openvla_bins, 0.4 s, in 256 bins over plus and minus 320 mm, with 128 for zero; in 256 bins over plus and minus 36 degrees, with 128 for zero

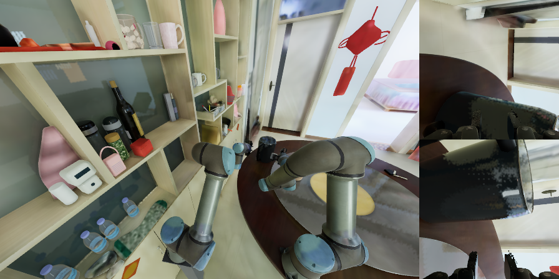R 578 118 1056, 36 -16 92, 20 -95 -24, 31. L 378 79 1176, 58 5 81, 21 -97 -9, 30. Camera 915, -8 -83 -54

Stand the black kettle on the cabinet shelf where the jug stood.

125 129 133 128 128 128 87 128 126 132 127 129 130 87
